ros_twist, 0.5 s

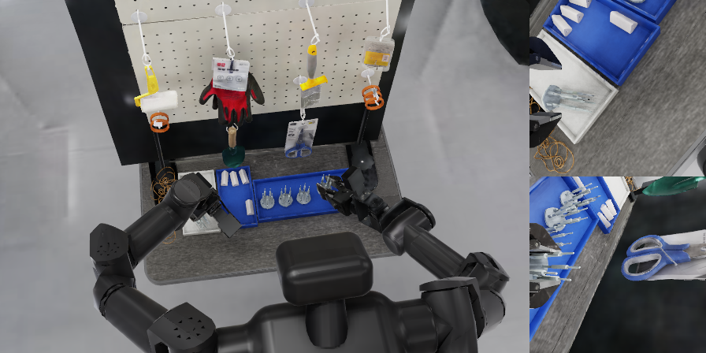R 538 -141 91, 72 51 -47, 58 -82 0, 30. L 514 206 92, 23 4 -97, -58 80 -10, 48. Camera -262 144 1761, 45 -6 -89, -14 -99 0

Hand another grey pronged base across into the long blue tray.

right_twist: {linear: {x: 0.004, y: 0.000, z: -0.031}, angular: {x: -0.01, y: 0.00, z: -0.02}}
right_gripper: {position: 0.000}
left_twist: {linear: {x: 0.004, y: 0.017, z: -0.020}, angular: {x: 0.19, y: -0.04, z: -0.16}}
left_gripper: {position: 0.048}
